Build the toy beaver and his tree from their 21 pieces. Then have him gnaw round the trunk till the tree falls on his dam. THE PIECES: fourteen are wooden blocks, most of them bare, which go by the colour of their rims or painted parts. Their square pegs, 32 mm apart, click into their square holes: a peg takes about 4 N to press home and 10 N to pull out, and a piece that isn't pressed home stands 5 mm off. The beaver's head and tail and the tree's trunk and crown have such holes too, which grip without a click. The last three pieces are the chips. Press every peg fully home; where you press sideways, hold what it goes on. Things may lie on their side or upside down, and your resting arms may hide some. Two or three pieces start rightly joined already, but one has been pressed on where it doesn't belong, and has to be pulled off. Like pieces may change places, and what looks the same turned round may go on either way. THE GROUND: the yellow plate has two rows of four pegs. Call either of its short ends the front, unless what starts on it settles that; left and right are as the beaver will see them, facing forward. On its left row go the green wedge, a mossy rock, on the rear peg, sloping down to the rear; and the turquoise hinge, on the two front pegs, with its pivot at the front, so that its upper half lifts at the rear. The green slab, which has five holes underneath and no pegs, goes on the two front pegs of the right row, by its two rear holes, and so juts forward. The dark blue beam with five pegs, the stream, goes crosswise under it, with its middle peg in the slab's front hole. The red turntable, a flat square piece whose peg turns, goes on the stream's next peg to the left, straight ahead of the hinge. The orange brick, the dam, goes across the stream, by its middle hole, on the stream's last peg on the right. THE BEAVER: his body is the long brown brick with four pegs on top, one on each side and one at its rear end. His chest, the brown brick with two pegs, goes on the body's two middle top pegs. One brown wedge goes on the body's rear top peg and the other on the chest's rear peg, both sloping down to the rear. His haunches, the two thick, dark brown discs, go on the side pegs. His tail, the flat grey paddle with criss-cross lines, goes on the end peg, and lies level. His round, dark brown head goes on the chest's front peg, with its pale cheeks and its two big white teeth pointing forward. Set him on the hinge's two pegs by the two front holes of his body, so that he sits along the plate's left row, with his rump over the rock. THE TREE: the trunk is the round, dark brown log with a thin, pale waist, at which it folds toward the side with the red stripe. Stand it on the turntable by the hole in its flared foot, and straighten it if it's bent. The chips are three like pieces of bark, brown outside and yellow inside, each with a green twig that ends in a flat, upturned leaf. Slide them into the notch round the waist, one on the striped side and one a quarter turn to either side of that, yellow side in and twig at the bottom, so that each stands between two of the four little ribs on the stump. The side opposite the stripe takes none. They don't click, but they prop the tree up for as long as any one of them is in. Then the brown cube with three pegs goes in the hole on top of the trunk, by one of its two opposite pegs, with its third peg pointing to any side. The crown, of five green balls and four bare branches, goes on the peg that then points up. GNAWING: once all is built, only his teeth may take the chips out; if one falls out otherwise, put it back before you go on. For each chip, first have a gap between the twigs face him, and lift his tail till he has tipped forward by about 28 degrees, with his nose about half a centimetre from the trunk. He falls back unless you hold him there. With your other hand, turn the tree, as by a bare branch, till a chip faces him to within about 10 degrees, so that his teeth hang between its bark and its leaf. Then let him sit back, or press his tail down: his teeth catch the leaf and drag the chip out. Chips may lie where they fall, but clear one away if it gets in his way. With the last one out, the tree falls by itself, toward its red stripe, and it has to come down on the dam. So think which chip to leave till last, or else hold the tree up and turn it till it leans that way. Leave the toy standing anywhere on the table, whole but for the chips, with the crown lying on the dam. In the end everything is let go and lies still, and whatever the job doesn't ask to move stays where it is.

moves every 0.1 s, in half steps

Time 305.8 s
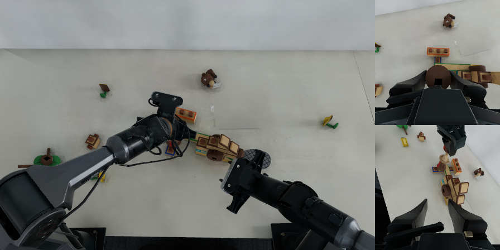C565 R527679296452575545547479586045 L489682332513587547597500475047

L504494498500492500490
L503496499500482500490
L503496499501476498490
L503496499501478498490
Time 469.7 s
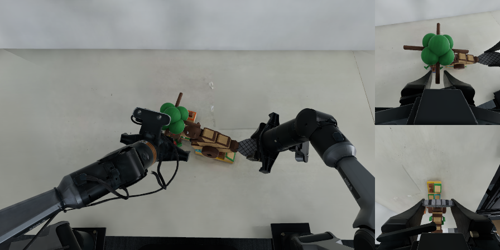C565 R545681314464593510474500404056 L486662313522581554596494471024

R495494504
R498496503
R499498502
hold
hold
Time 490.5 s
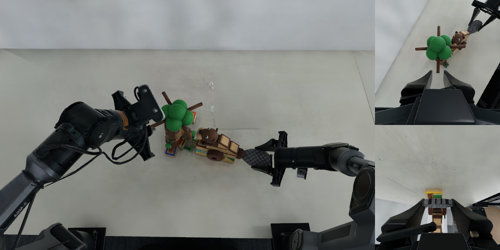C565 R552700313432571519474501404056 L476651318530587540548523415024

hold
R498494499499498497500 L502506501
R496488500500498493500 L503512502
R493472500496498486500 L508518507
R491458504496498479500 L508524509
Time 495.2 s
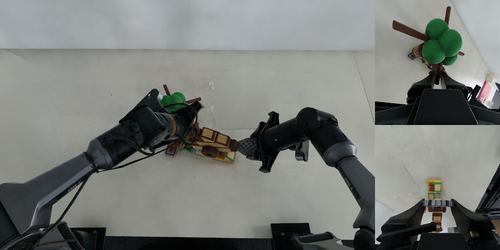C565 R545679314463593510474501403056 L499661322530587540571452551011

L506494506495486493500
L502494504498494496500
L502494501
L502492501
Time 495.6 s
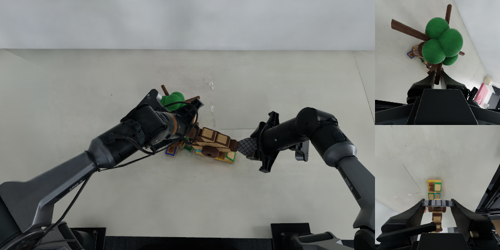C565 R545679314463593510474501403056 L499661323530587540568452555011

L501492503
L501494503
L499494502
L499494502
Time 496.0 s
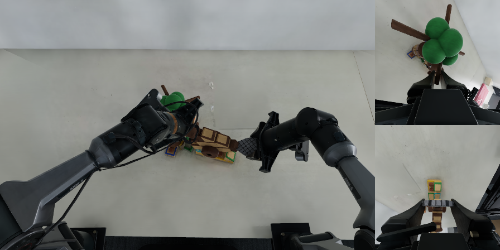C565 R545679314463593510474501403056 L499661323529587540568452555011

L502494501
L502494501
L502496501
L502494501
L502496501
L502496501
L502496501
L502496501
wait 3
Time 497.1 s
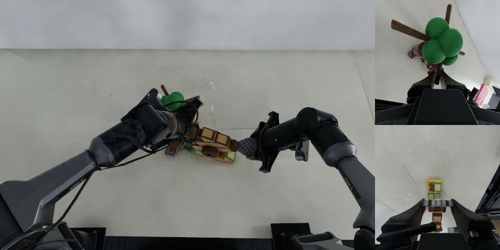C565 R545679314463593510474501403056 L499661323529587539568452555011

L500498500501500498514
L500498500501500498514
L500500500500500500507
L498504499
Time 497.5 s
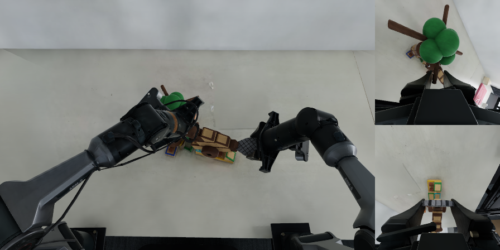C565 R545679314463592510474501403056 L499660323530586540568451555024

L497504498
L497506498
L493490489
L486474480
L484434479503502499500
L485402482507502495500
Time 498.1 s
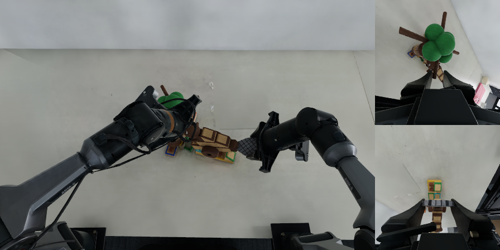C565 R545679314463592510474501403056 L498656322530586540567451555024

L477372517528512491500
L468358548547520490500
L423404573566532510500
L386452586576538528500
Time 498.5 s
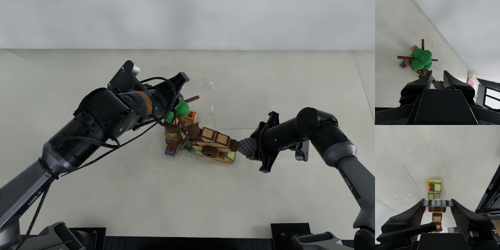C565 R545679314463592510474501403056 L490634329539572558570436532024

L366528564565536547500
L364582540550530557500
L376622507530524556500
L390636487517520554500
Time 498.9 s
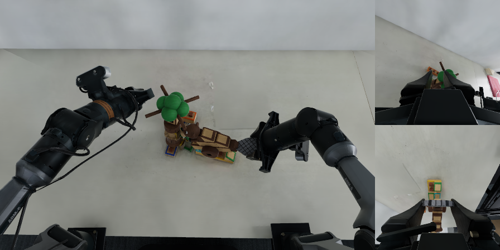C565 R545679314463592510474501403056 L467647335530565569589454505024

L406638467506516545500
L419636456498514540500
L440618452490510529500
L455602453487508523500
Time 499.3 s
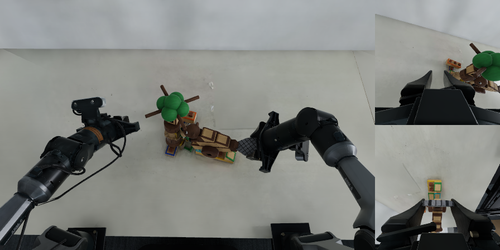C565 R545679314463592510474501403056 L454668327521573565596474499024

L471574462489506515500
L482554471491504508500
L491530483495502504500
L496516491
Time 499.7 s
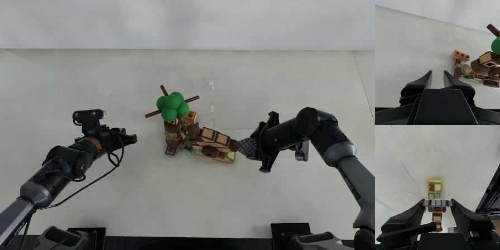C565 R545679314463592510474501403056 L451676323519577562597478498024

L498510496
L498508496
L498508496
L498508496
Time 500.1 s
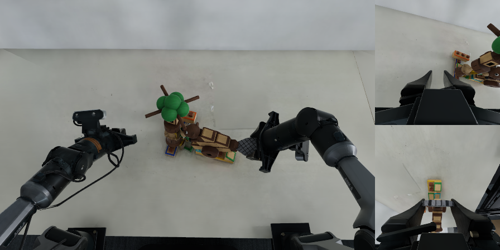C565 R545679314463592510474501403056 L451676323519576562597478498024

L498506496
L499504497
hold
hold
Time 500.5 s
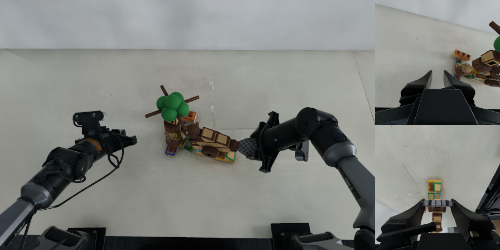C565 R545679314463592510474501403056 L451677323519577561598478498024

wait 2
R503502499
R505506499501500503500
R508514498502500508500
R512522495504500514500
R516532496504500516500
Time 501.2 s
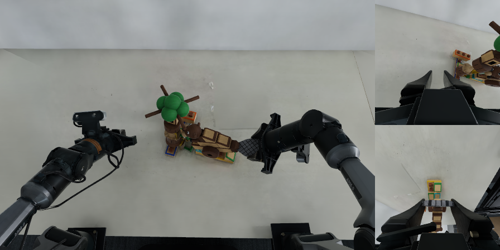C565 R546681314460591511474500403056 L451677323518577561598478498024

R519536495506500517500
R519542495505498519500
R520548493506498522500
R519552495506498522500
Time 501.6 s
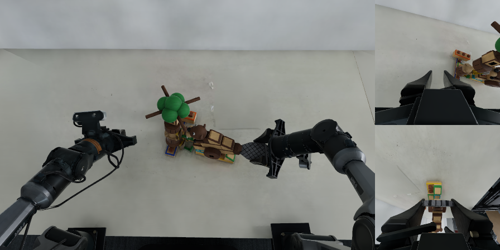C565 R549687313448584514474500403056 L451677323518577561598478498024

R517552494506500522500
R514550496507500520500
R511546497507500520500
R508542498506500517500
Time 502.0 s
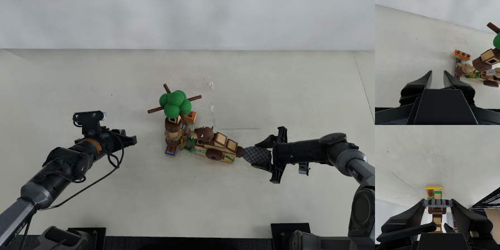C565 R551695313438576517474500403056 L451677323518577561598478498024

R506536497504500516500
R504526498505500512500
R502518497504500509500
R501508498501500505500
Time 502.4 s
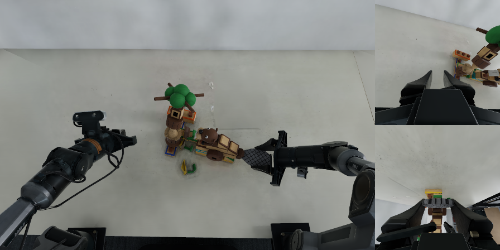C565 R552699313433572519474501403056 L451677323518577561598478498024

R501504498
hold
hold
hold
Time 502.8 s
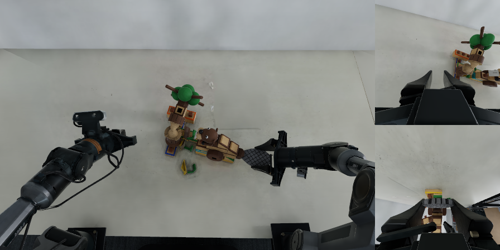C565 R552700313433572519475502403056 L451677323518577561598478498024

hold
hold
hold
hold
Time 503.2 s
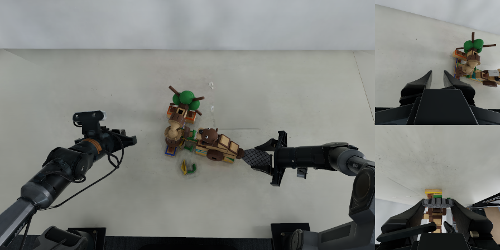C565 R552700313432571519474501403056 L451677323518577561598478498024

hold
R499500497500500500515
R499500497500500500515
R499500497500498500508
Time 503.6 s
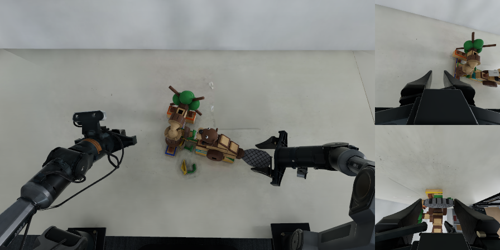C565 R552700313432571519473501404070 L451677323518577561598478498024

R498500496
R498500496
R498500496
R510488494
R522474494
R553458484503496490500
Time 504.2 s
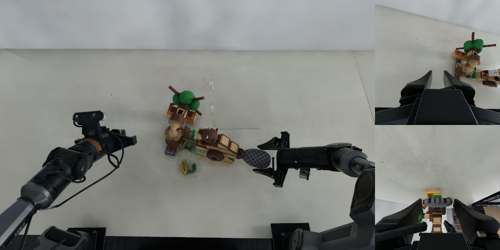C565 R554698312433571519474500404070 L451677323518577561598478498024

R577444478505494480500
R581460468514474455500
R571480460524454435500
R554494471534436425500
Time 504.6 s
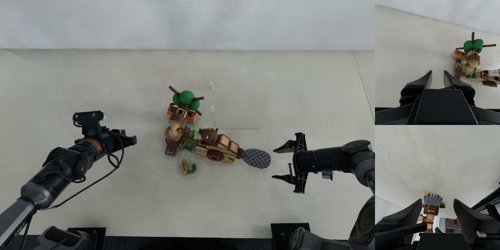C565 R566693306448584515491512401070 L451677323518577561598478498024

R542498487542428423500
R527494506548422428500
R514490515551418432500
R500482528554416439500
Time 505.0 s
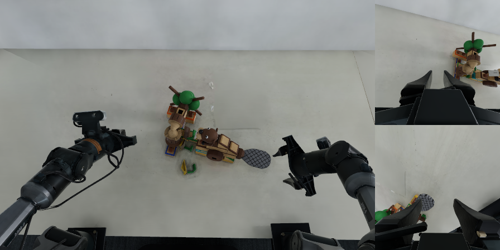C565 R568693304475595520541529414070 L451677323518577561598478498024

R490474538558414443500
R472464541561412450500
R456456544564412454500
R443450539564414461500
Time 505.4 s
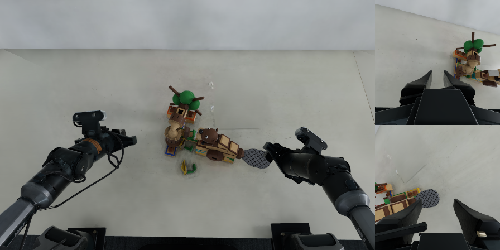C565 R563689308486591539583532455070 L451677323518577561598478498024

R435446537563418467500
R436450528554430474500
R439452522549438480500
R452460516537454487500
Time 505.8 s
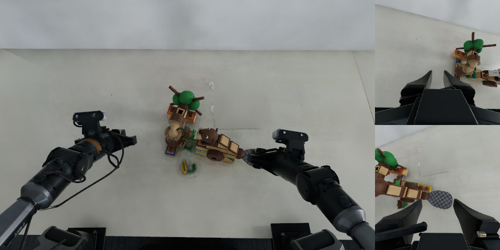C565 R554684311480582554597526498070 L451677323518577561598478498024

R463464513531466490500
R475472511521480496500
R485478510516490500500
R491482511512496503500
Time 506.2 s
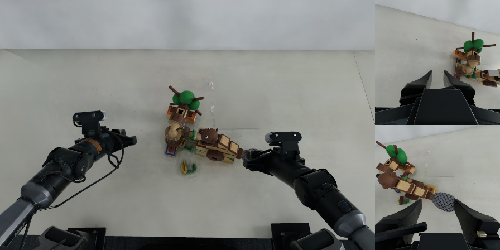C565 R551682311476579557597522510070 L451677323518577561598478498024

R492482509511496502500
R492482509511496502500
R491482511511496502500
R494484510508498502500
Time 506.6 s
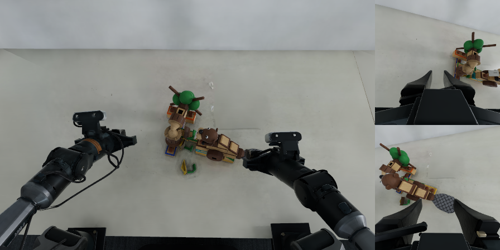C565 R550681312475577559597522511070 L451677323518577561598478498024

R496490507
R498494503
R498494503
R499496502
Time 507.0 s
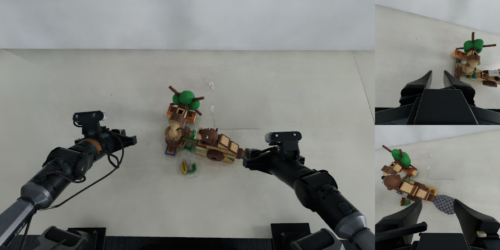C565 R550680312475576560597522512070 L451677323518577561598478498024

hold
hold
hold
hold
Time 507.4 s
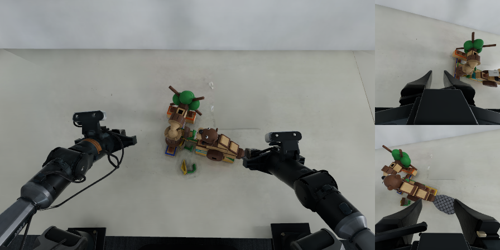C565 R550680312475576560597522512070 L451677323518577561598478498024

hold
hold
hold
hold
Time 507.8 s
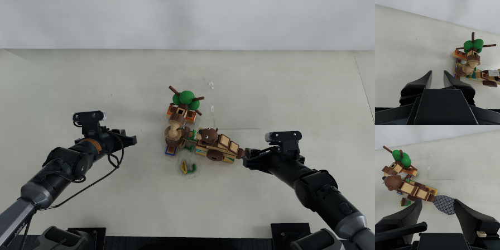C565 R550680312475576560597522512070 L451677323518577561598478498024

hold
hold
hold
hold
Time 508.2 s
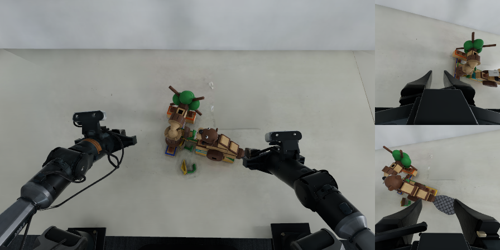C565 R550680312475576560597522512070 L451677323518577561598478498024

done
